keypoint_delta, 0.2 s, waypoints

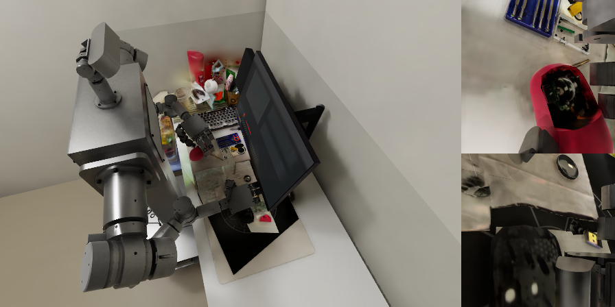R 63 932 450, 3 81 59, -98 -10 18, 69, tips -59 -52 145, -79 -134 144, -53 -148 141, -6 -90 64. L -152 900 660, -5 100 -7, 90 1 -44, 48, tips -57 82 129, -68 144 127, -40 155 127, -11 105 32. Camera 973, 0 82 57, 100 0 0

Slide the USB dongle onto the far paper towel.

R508501493488501511476500489t500500500m501501500r500500500 L500500500496500502504500498t500500500i500500500
